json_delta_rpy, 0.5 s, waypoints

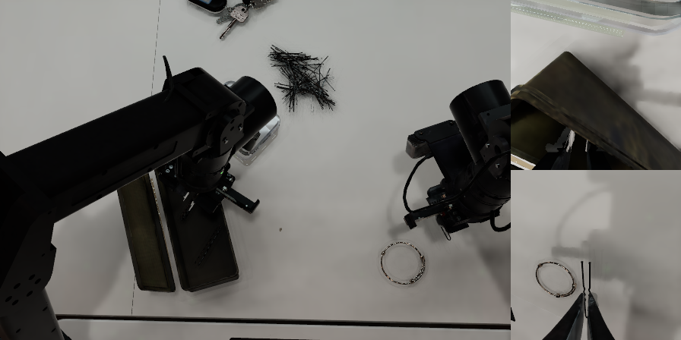R 201 -203 61, -9 17 -98, 38 -91 -19, 4. L 236 137 39, -8 24 -97, -50 -85 -17, 14. Camera 4 -1 844, 32 6 -95, 3 -100 -5

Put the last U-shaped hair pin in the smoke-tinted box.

{"right": {"position": {"x": -11.8, "y": 121.4, "z": 21.7}, "rotation": {"roll": -1.1, "pitch": 3.6, "yaw": -20.3}, "grip": 0.00}, "left": {"position": {"x": 8.3, "y": 14.2, "z": 123.0}, "rotation": {"roll": -19.2, "pitch": -3.5, "yaw": 15.6}, "grip": 0.00}}
